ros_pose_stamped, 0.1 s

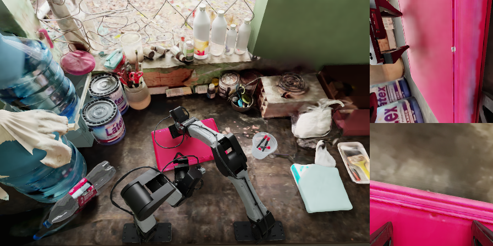R 500 103 33, 49 23 -84, 43 -91 0, 70. L 296 96 54, 90 16 -41, -41 -1 -91, 97. Camera -115 49 984, 57 2 -82, -1 -100 -3
right_pose: {position: {x: 0.5003, y: 0.1027, z: 0.0327}, orientation: {x: -0.936, y: -0.209, z: -0.276, w: 0.063}}
right_gripper: {position: 0.0696}
left_pose: {position: {x: 0.2964, y: 0.0958, z: 0.0537}, orientation: {x: -0.626, y: 0.558, z: -0.338, w: 0.428}}
left_gripper: {position: 0.0966}

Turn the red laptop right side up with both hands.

right_pose: {position: {x: 0.4844, y: 0.0989, z: 0.0078}, orientation: {x: -0.943, y: -0.221, z: -0.240, w: 0.058}}
left_pose: {position: {x: 0.3107, y: 0.1005, z: 0.0800}, orientation: {x: -0.633, y: 0.521, z: -0.351, w: 0.452}}
left_gripper: {position: 0.0964}
